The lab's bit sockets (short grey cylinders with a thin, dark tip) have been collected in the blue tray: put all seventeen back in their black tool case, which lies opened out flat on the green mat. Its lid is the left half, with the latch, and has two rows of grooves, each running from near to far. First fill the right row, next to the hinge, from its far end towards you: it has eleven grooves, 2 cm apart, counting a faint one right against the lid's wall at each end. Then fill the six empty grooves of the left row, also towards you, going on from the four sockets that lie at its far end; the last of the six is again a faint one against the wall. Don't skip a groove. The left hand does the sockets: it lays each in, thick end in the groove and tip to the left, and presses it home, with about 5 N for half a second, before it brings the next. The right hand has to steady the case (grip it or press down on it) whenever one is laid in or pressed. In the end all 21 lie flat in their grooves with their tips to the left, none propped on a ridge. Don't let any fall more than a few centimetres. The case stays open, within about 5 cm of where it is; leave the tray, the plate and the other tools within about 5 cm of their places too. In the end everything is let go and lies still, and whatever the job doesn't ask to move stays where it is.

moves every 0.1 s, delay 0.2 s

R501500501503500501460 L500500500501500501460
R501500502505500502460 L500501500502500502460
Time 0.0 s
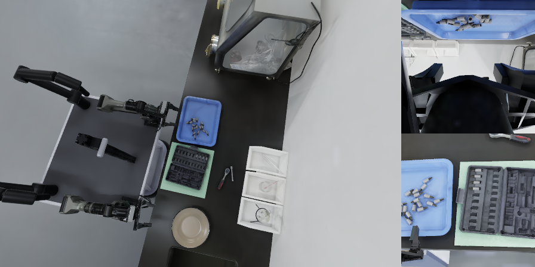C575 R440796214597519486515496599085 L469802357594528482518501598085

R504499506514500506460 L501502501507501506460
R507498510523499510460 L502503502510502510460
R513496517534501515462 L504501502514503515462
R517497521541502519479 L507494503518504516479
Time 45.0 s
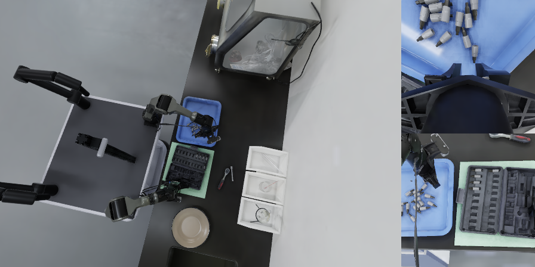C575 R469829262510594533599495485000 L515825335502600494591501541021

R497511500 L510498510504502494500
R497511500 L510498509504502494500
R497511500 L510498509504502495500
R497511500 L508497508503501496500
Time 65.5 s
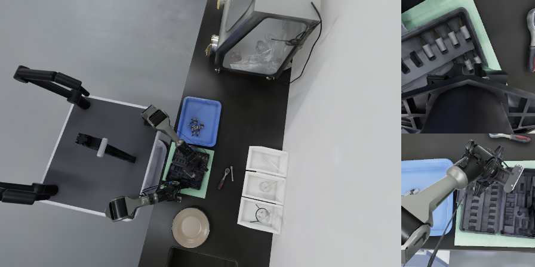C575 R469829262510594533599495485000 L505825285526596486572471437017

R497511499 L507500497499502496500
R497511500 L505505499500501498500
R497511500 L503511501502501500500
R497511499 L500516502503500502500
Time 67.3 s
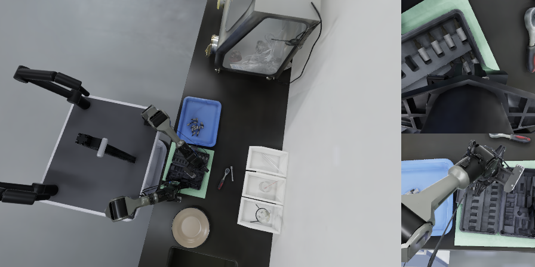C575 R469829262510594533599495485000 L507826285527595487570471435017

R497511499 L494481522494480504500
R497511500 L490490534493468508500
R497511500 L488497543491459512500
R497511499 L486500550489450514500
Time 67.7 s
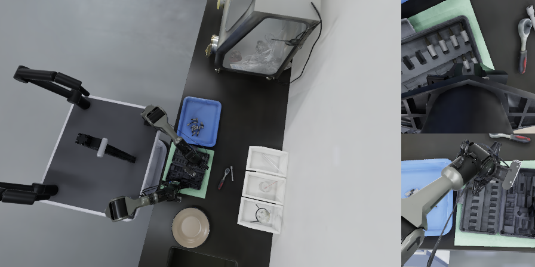C575 R469829262510594533599495485000 L505819290529595486580468449017

R497511499 L484501553488445514500
R497511500 L483501555488441514500
R497511500 L483501555488440514500
R497511500 L483502555488438513500
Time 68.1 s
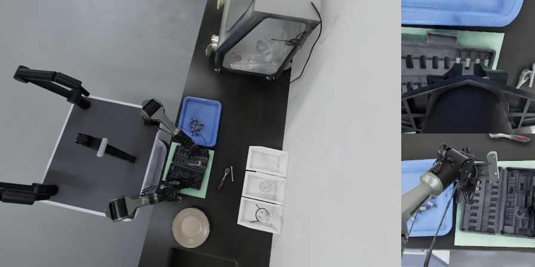C575 R469829262510594533599495485000 L501819304524596490597475496017

R497511500 L482503555488437513500
R497511499 L481505555488435513500
R497511500 L481505555488434512500
R497511500 L481506555488433512500
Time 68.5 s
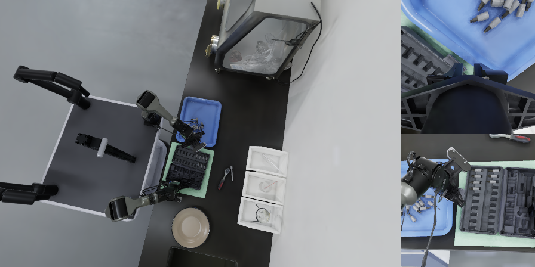C575 R469829262510594533599495485000 L496818324520598493572490568017

R497511499 L480506554488432512500
R497511500 L481515550491434514500
R497511500 L481524547493437517500
R497511499 L482528538494447517500
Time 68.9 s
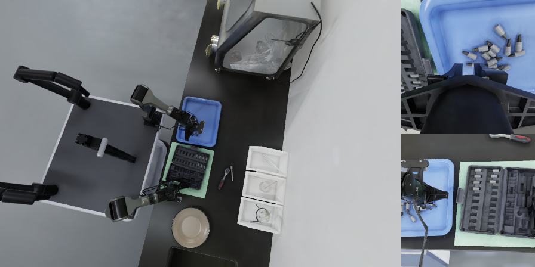C575 R469829262510594533599495485000 L491818342518598494507505600017

R497511499 L483527532495455516500
R497511500 L485524520497470514500
R497511500 L488520512498480512500
R497511500 L490516506499489510500
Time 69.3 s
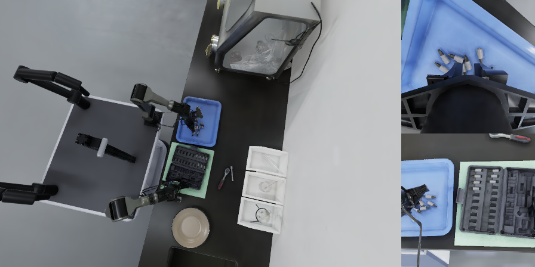C575 R469829262510594533599495485000 L488822354511599496456508589017

R497511499 L490513502499494509500
R497511499 L490512501499496508500
R497511500 L490512501499497508500
R497511500 L490512501499497508500
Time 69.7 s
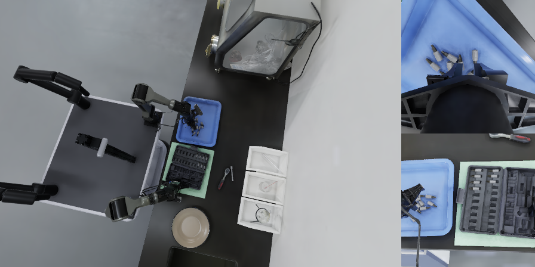C575 R469829262510594533599495485000 L488823354509599496450508586017

R497511499 L490512501500497508500
R497511499 L491509501500498507500
R497511500 L494506500500499504500
R497511500 L496503500
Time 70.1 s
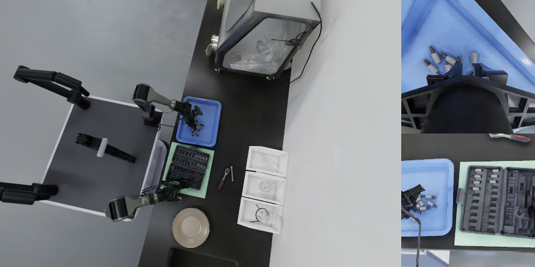C575 R469829262510594533599495485000 L487826355506600496448506585017

R497511500 L497501500
R497511500
R497511499
R497511499
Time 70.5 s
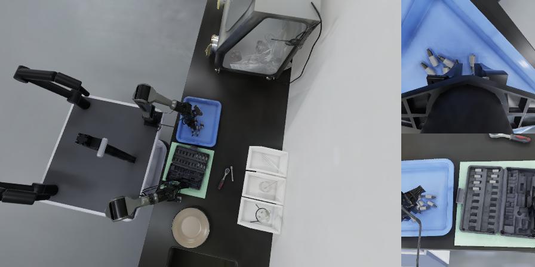C575 R469829262510594533599495485000 L486826355504600496448506585017

R497511500
R497511500
R497511499 L497508501500500503500
R497511499 L495515501501500507500
R497511500 L494518501501500508500
R497511500 L494517501501500508500
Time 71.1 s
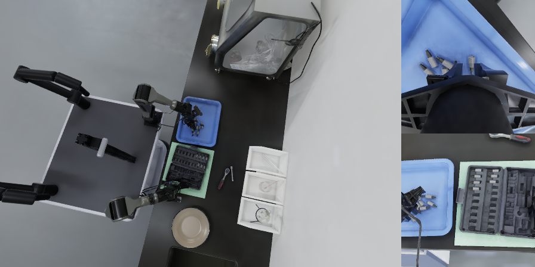C575 R469829262510594533599495485000 L485827355502600496447504585017

R497511499 L496512501501500505500
R497511499 L497508500501500504500
R497511500 L498505500
R497511500 L498506500
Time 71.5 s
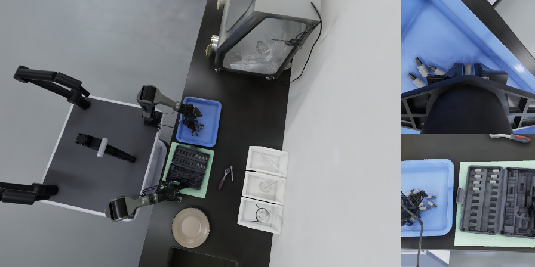C575 R469829262510594533599495485000 L483832355494600497447499585017

R497511499 L499505501500500502491
R497511499 L499505501500500502491
R497511500 L498505501
R497511500 L497505501
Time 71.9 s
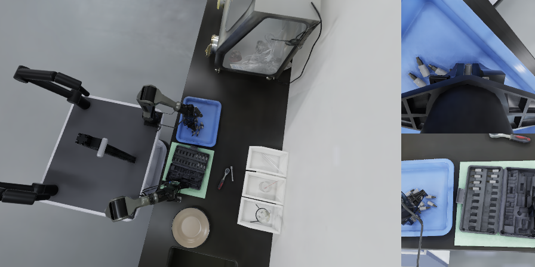C575 R469829262510594533599495485000 L484832355494600497446499584012

R497511499 L497505501
R497511500 L498505501
R497511500 L497505501
R497511500 L497505501
R497511499 L498505502
R497511499 L498505501
R497511500 L497495501
R497511500 L497485501
R497511500 L499473495500500497500
R497511499 L503463489499499490500
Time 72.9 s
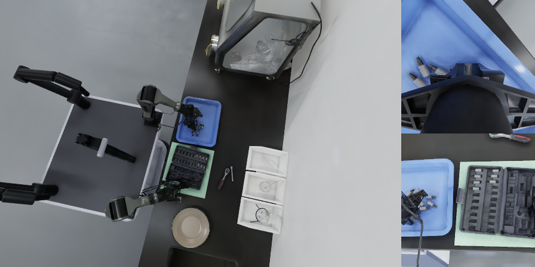C575 R469829262510594533599495485000 L483832355491600497446498584011

R497511499 L509463469498495488500
R497511500 L511467450498492491500
R497511500 L515476432497487496500
R497511499 L517481423497483499500
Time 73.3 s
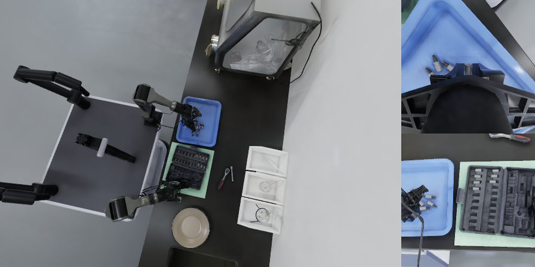C575 R469829262510594533599495485000 L485822347500600495442504581011

R497511500 L517486418496479500500
R497511500 L516487416495475500500
R497511499 L516484415493472500500
R497511499 L516481415492470500500
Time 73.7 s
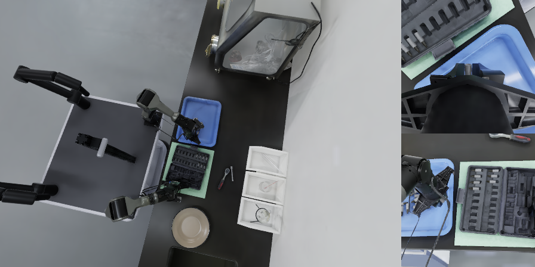C575 R469829262510594533599495485000 L490818324502600493429506570011

R497511500 L515489421493471501500
R497511500 L513497427494473502500
R497511499 L509500447495480502500
R497511499 L506498464496486500500
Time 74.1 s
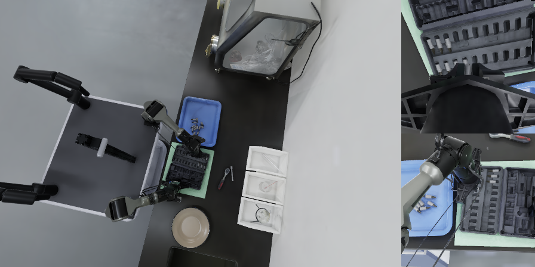C575 R469829262510594533599495485000 L496817297504599490410508543011

R497511500 L503491481496493499500
R497511500 L502486490497497498500
R497511499 L501483494497500497500
R497511499 L500482494497501497500
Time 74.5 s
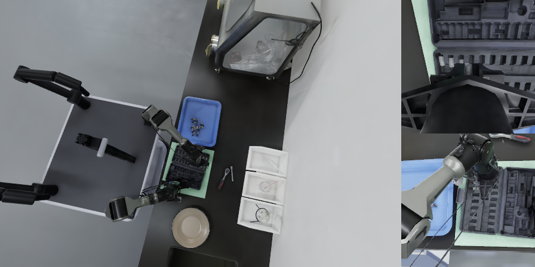C575 R469829262510594533599495485000 L498822287502599490404505528011

R497511500 L500482494497501497500
R497511500 L500483494497501497500
R497511499 L500485495497501497500
R497511499 L500487497497500497500
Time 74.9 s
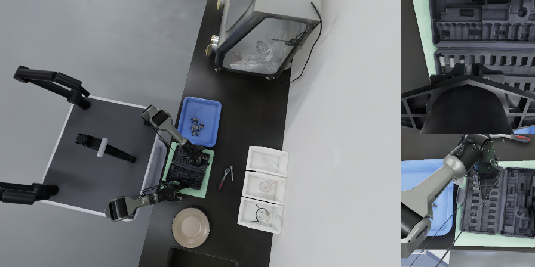C575 R469829262510594533599495485000 L498821287502599489404505528011

R497511500 L500490498498500498500
R497511500 L501495499
R497511499
R497511499
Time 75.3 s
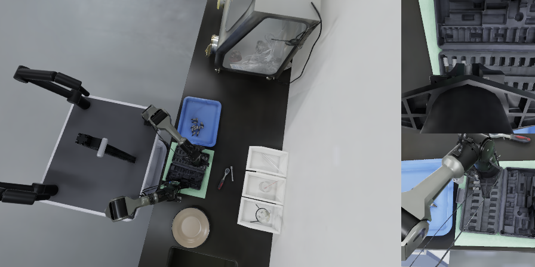C575 R469829262510594533599495485000 L498818286504599487404508528011

R497511500
R497511500 L500507500501500501500
R497511499 L500514500502500502500
R497511500 L499522501504500504500
R497511500 L499530502505500505500
R497511499 L498530503505500505500
R497511499 L498526503505500504500
R497511499 L498519502503500503500
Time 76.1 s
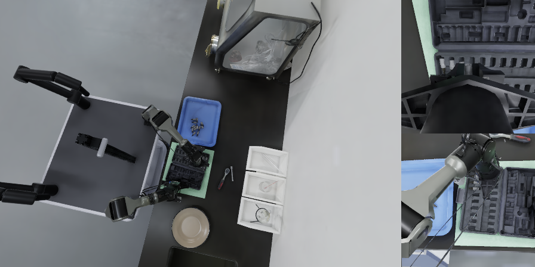C575 R469829262510594533599495485000 L498823286501600490404504528011

R497511500 L499515502502500502500
R497511500 L499510501501500501506
R497511500 L500507501501500501506
R497511499 L500502501501501500505
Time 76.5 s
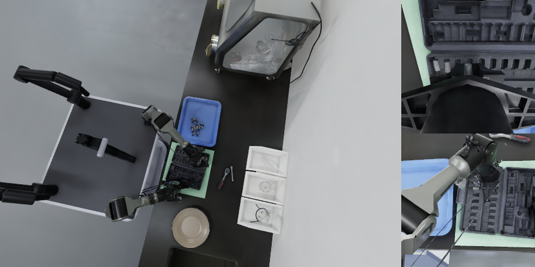C575 R469829262510594533599495485000 L497827287499600493404501528012

R497511499 L501497501500503498500
R497511500 L502498501500505496500
R497511499 L503498501500507494500
R497511500 L506498500500514487500
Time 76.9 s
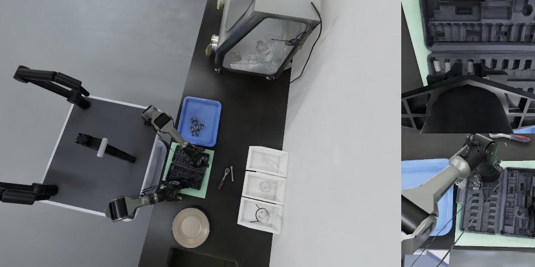C575 R469829262510594533599495485000 L497826286499600492404502529017

R497511500 L510497500500520481500
R497511499 L513497499500525477500
R497511499 L515496499500526476500
R497511500 L514499499500523480500
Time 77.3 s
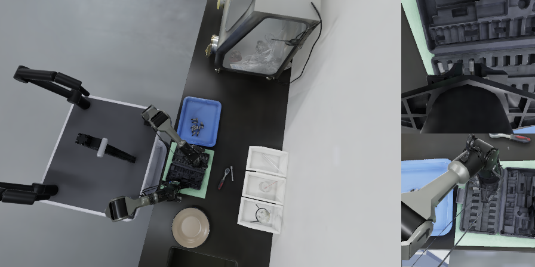C575 R469829262510594533599495485000 L498825286510599491410513542017

R497511500 L513501499501519483500
R497511500 L510501499501512489500
R497511499 L508500498501507493500
R497511499 L506499498500505495500
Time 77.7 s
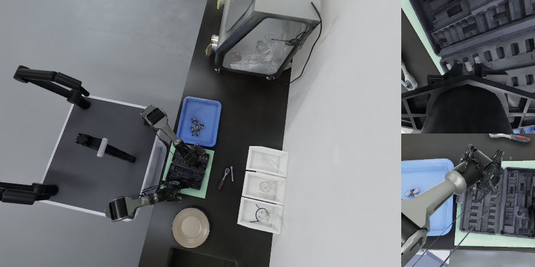C575 R469829262510594533599495485000 L501826286526596486426528561017

R497511499 L506499498500504496500
R497511499 L506499498500504496500
R497511500 L506500499500503496500
R497511500 L504505500501503498500
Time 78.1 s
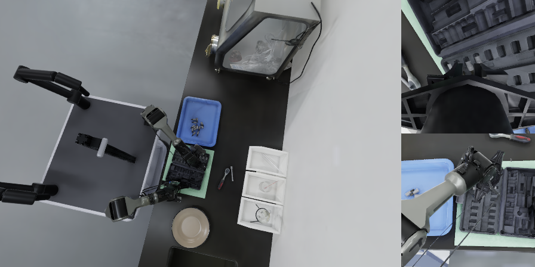C575 R469829262510594533599495485000 L501825286527595486427529562017

R497511499 L502511501502502500500
R497511499 L500515502503501501500
R497511500 L499520503504500502500
R497511500 L499518503503500502500
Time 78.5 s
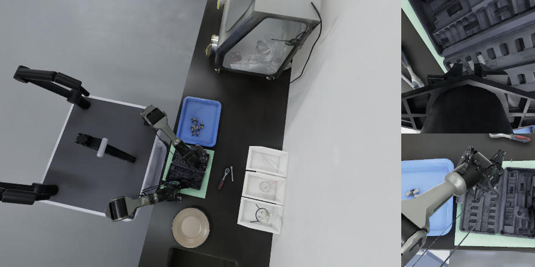C575 R469829262510594533599495485000 L502826286528595486429531564017

R497511499 L499513502
R497511499 L499513502502500502500
R497511500 L499513502502499502500
R497511500 L498513502502499502500
R497511499 L499512502502499502500
R497511499 L499511502502500502500
R497511500 L498511502
R497511500 L498500502502500502484
R497511499 L498488502502499502484
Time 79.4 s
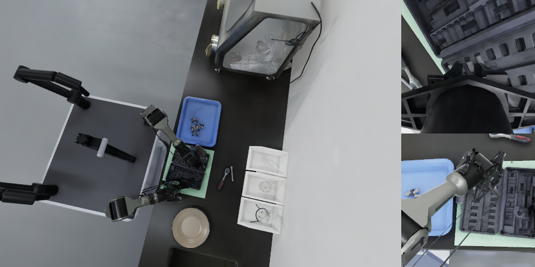C575 R469829262510594533599495485000 L502827286528595486430530564017

R497511499 L500479507501500500495
R497511499 L500470511499501499500
R497511499 L501472528501504499500
R497511500 L502479545504506500500
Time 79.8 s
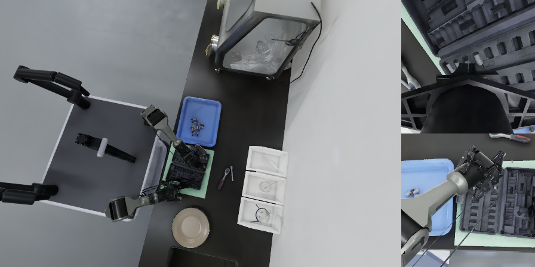C575 R469829262510594533599495485000 L502825287527595488430528566000

R497511500 L504488565508508502500
R497511499 L504494576510509504500
R497511499 L504496582509509505500
R497511499 L503497583509509506500
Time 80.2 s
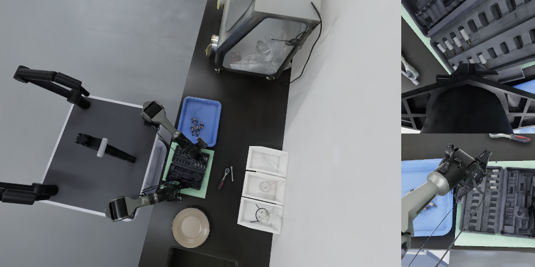C575 R469829262510594533599495485000 L503820304526596492436524573000

R497511500 L503497583507508506500
R497511499 L502498582506506506500
R497511499 L501499581505505506500
R497511499 L500499580504504506500
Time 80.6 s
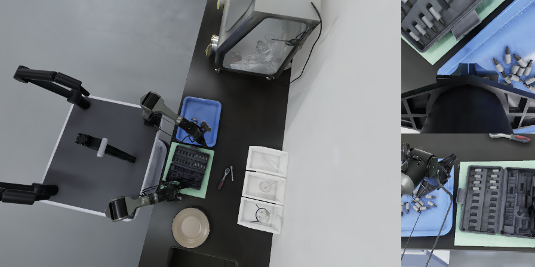C575 R469829262510594533599495485000 L506819332521598498443514581000

R497511500 L499511571502503509500
R497511500 L498522562501502512500
R497511499 L496523542500501512500
R497511499 L495520526499501510500
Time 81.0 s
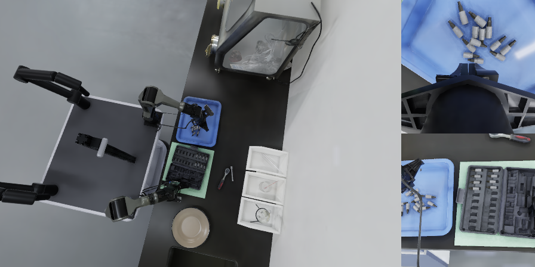C575 R469829262510594533599495485000 L508821357516599501445508583000

R497511500 L496510510498500507500
R497511500 L497505502498499505500
R497511499 L497502499498499504500
R497511499 L497502499498498503500
